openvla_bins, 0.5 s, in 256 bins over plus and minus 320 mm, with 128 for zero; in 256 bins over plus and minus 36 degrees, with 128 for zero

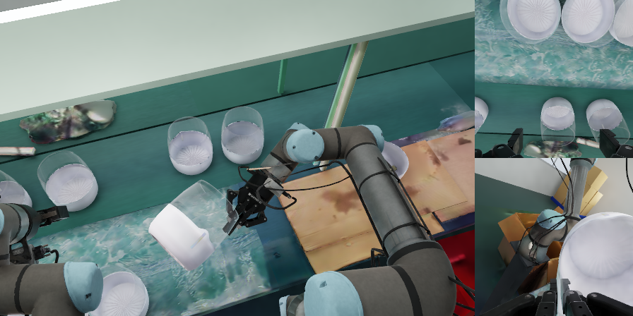R -22 181 994, -62 78 -2, -76 -61 -22, 7. L -448 145 880, -17 14 98, -94 29 -20, 88. Camera 1239, 0 -57 -82

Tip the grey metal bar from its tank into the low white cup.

128 124 132 137 124 120 0 128 128 128 128 128 128 255
